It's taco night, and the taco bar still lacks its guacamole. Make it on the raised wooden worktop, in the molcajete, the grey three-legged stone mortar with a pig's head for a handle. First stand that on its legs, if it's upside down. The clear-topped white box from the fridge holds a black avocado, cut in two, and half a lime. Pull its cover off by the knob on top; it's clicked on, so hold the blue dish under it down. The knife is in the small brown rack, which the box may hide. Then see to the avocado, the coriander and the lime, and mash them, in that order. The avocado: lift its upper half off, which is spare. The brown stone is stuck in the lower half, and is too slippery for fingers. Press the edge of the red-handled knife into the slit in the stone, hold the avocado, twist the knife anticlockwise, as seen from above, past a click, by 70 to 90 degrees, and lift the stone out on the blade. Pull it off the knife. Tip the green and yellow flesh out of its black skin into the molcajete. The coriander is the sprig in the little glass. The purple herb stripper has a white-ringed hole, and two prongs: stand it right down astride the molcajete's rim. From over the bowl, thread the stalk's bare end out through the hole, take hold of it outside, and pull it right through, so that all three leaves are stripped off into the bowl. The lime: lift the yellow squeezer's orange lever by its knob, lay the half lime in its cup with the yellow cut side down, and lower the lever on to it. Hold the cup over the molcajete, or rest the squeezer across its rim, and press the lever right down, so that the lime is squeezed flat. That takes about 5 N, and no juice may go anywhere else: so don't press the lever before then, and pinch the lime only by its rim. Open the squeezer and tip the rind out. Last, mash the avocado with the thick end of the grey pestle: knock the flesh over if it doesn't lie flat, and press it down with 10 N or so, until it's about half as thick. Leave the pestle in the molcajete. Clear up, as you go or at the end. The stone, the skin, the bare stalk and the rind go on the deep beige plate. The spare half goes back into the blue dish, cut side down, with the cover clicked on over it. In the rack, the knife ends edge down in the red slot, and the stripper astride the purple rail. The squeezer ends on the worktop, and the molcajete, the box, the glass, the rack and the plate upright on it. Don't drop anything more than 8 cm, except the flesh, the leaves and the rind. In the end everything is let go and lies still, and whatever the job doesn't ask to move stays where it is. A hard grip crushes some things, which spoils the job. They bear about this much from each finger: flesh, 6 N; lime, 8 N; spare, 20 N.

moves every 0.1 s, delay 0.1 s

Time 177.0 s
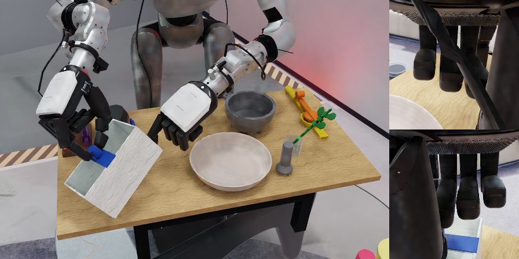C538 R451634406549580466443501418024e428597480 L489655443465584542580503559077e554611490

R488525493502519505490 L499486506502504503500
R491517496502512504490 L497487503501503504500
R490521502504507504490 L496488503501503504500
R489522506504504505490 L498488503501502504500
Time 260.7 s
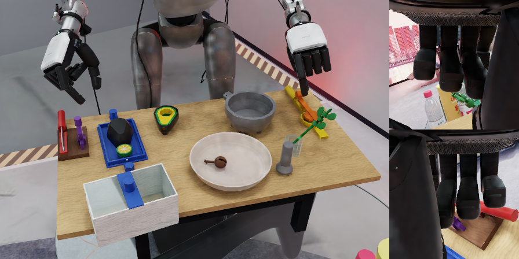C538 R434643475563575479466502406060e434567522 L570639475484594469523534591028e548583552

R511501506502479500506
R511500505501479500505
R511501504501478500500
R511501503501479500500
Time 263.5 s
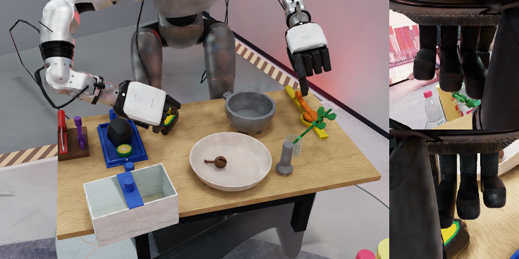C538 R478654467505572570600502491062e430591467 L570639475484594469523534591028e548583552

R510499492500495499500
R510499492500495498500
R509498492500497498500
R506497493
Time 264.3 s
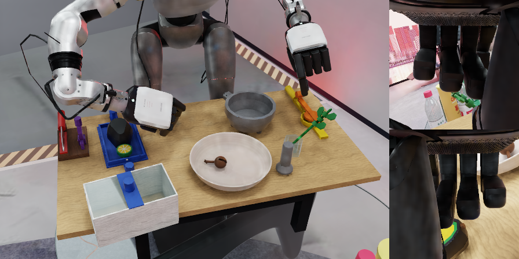C538 R480655467499571571600502500062e433595464 L570639475484594469523534591028e548583552

R505496494
R503497497
R502498498
R501499498
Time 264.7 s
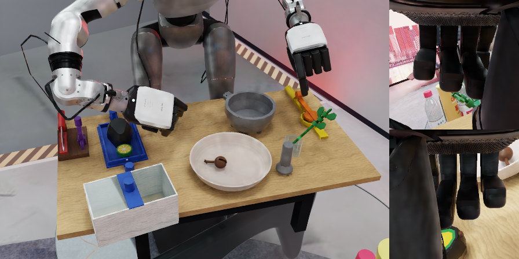C538 R481654466501571571600501498062e433595463 L570639475484594469523534591028e548583552

hold
hold
hold
hold
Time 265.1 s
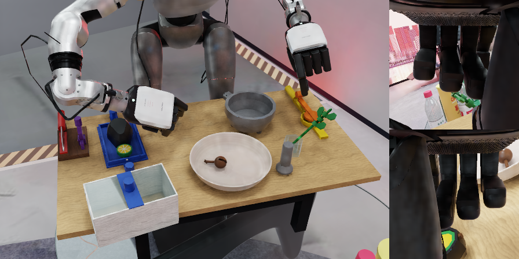C538 R482654465501571570600500498062e434595463 L570639475484594469523534591028e548583552

R500507502
R500513504
R500512504
R497512504
R498511504
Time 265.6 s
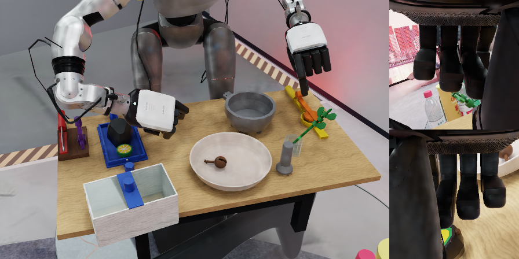C538 R482657466501571570600500498062e435598464 L570639475484594469523534591028e548583552

R499512505
R498508503
R498508503
R498508504
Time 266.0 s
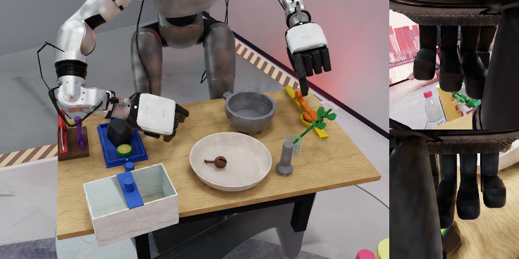C538 R482660467501571570600500498062e436601464 L570639475484594469523534591028e548583552

R499509504e502501498
R498508503e502499497
R496509506
R496507506502500502492
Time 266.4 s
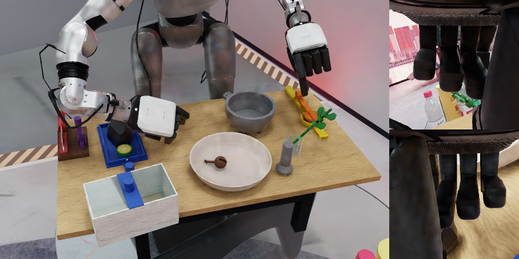C538 R482662467502572570600499498062e437601464 L570639475484594469523534591028e548583552

R498504504501500501492
R498503503501500501484
R499502503501499501484
R500501502501499501484
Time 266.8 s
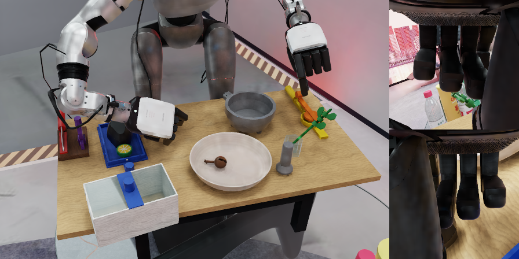C538 R482663468502571570600500498053e437602464 L570639475484594469523534591028e548583552

R499501503501499501491
R499501503
R499501502
R499501502
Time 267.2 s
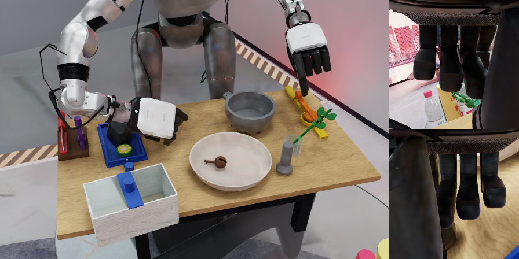C538 R482663468501571570600500498046e437602464 L570639475484594469523534591028e548583552

R499501502500500500506
R499501502
hold
hold
hold
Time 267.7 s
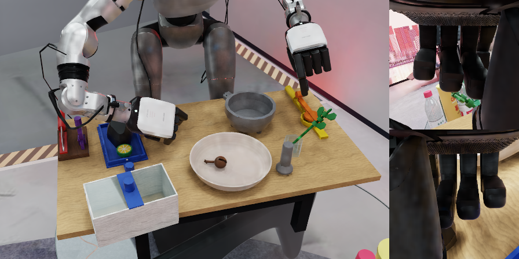C538 R482663469502571571600500498046e437602464 L570639475484594469523534591028e548583552

hold
R500485500
R501470500
R523459495506502497500
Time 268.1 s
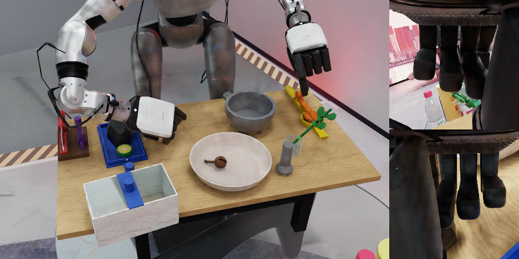C538 R480662469498571570600504499046e436600464 L570639475484594469523534591028e548583552

R552455489511504490500
R558463490513505488500
R548473495512506491500
R544478495510505492500
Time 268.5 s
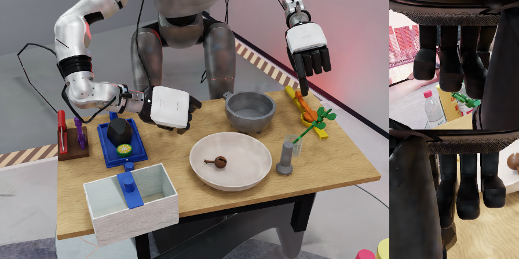C538 R493650466504563577600498497046e436596460 L570639475484594469523534591028e548583552

R533482494506504494500
R534482494503505492500
R537482494500505492500
R546479493499506490500
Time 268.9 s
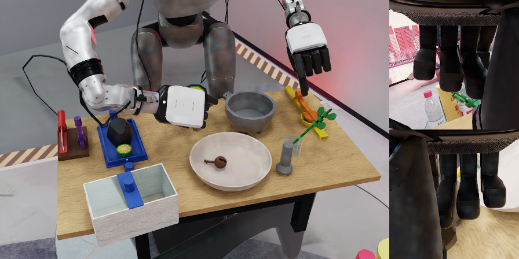C538 R504647466509558581600494492046e439598459 L570639475484594469523534591028e548583552

R536482492499504492500
R536482494495505491500
R540481496491506490500
R544479498488506488500
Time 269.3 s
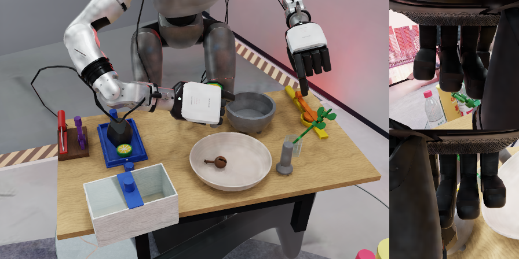C538 R515644466516560578599489488046e440600459 L570639475484594469523534591028e548583552

R544479499484505488500
R542481501481505487500
R538483503478505487500
R534484504476504487500
